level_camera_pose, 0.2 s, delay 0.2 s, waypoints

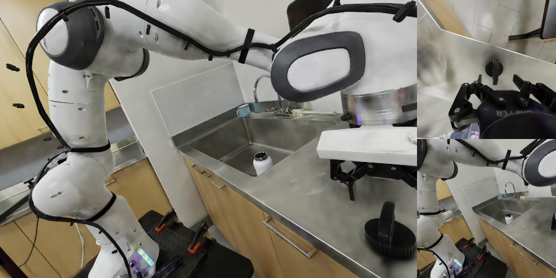R 226 304 268, 0 100 -1, -68 0 74, 88. Camera 641, -10 29 95, 94 34 0
R556576317500600499432500574088

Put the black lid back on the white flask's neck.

R557576317500600499432500574088
